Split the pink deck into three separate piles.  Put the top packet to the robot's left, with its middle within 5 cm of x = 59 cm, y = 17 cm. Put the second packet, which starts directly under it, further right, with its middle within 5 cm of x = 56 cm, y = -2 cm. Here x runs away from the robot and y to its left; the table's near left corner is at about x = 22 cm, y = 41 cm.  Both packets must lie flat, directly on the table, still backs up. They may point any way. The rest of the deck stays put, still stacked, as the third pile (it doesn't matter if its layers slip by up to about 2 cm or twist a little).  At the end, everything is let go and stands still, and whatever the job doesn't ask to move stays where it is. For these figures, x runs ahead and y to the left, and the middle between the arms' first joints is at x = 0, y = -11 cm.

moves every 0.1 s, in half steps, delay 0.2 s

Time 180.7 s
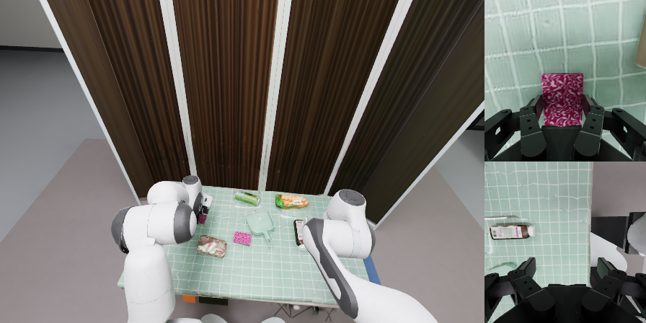C546 R578716335501600497491498400085e567628220 L445788410500600500480500402053e441647324

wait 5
L500506500
L500512500
L500516502
L500518504
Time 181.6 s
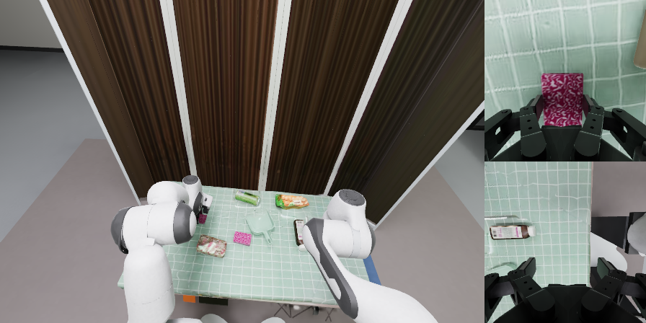C546 R578716335501600497491498400085e567628220 L445788409500600499480499402053e441647324

L498516504
L498518504
L500500500
hold
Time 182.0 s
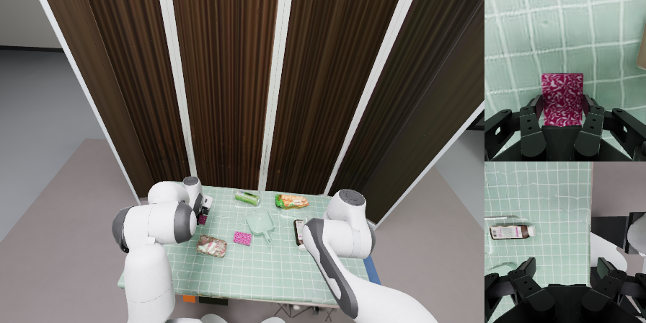C546 R578716335501600497491498400085e567628220 L445790409500600499480499402053e441648325

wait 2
L500500502500500500514
L500500500500500500513
L500500500500500500513
L500500500500500500505
L502486500
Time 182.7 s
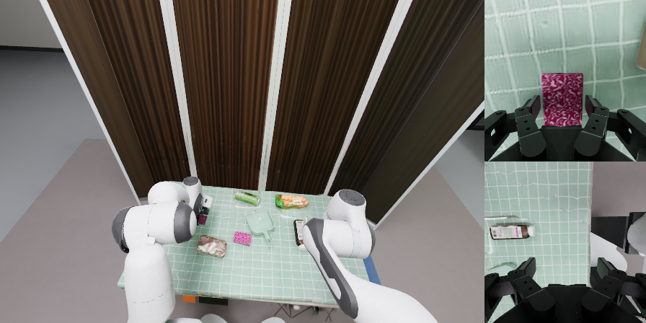C546 R578716335501600497491498400085e567628220 L445789409500600499480499402066e441647325

L506472497
L525456488
L540452478
L556460473
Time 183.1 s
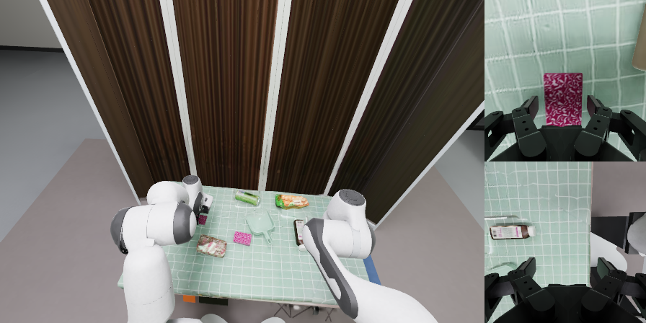C546 R578716335501600497491498400085e567628220 L447784409500600500480500402066e442644322

L556470471
L558480471
L560484470
L564488470
